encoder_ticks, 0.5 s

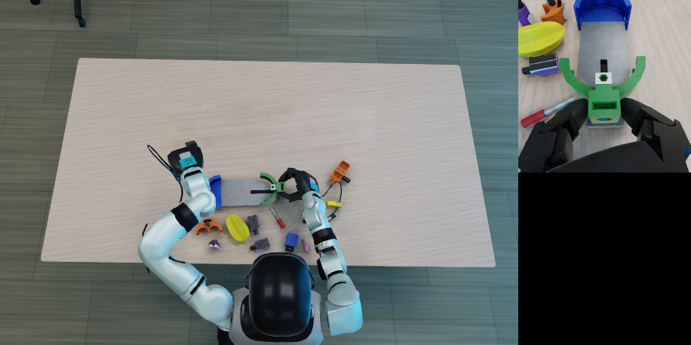R joints -43 -8 12 34 -27 18 5, 360 -22 75, -4 77 -63, 100 5 0, 31, tips -12 63 126, -11 101 125, -47 42 56. L joints -110 72 -94 -10 -14 71 -17, 351 232 256, -1 0 -100, 98 19 -1, 94, tips 19 25 124, 20 136 130, 46 40 54. Camera 59 57 1200, 30 0 -95, 3 -100 1
1556,1954,2188,2435,1739,2250,2108,31,-12,63,126,-11,101,125,-47,42,56,794,2872,982,1932,1884,2851,1852,94,19,25,124,20,136,130,46,40,54

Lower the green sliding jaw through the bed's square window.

1553,1958,2186,2466,1740,2232,2090,0,-11,63,126,-11,101,125,-47,42,56,794,2872,982,1932,1884,2851,1852,94,19,25,124,20,136,130,46,40,54
